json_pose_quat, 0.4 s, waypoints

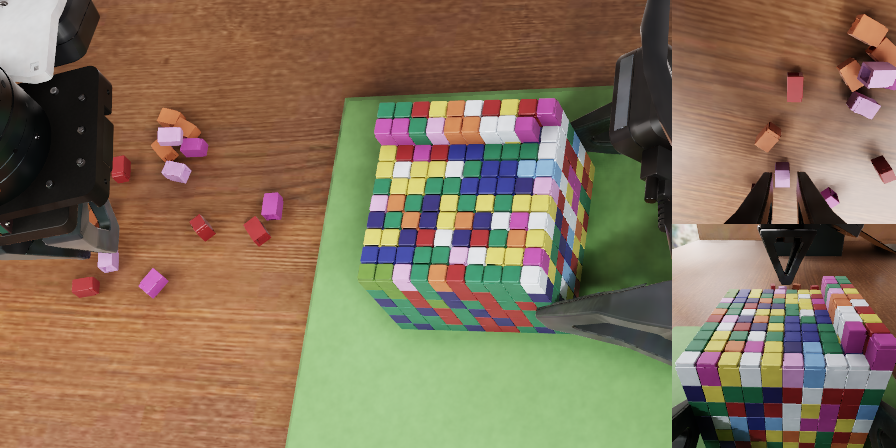R 326 10 28, -2 99 -14, 100 2 0, 81. L 321 255 25, 1 0 -100, 23 -97 0, 13. Camera 25 -203 698, 37 41 -83, 18 -91 -37
{"right": {"position": [0.326, 0.010, 0.028], "rotation": [0.471, -0.527, -0.538, -0.459], "gripper": 0.081}, "left": {"position": [0.321, 0.255, 0.025], "rotation": [0.001, 0.993, 0.114, 0.006], "gripper": 0.013}}

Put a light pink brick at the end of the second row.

{"right": {"rotation": [0.471, -0.528, -0.538, -0.459], "gripper": 0.078}, "left": {"position": [0.319, 0.256, 0.015], "rotation": [-0.001, 0.993, 0.114, 0.002]}}
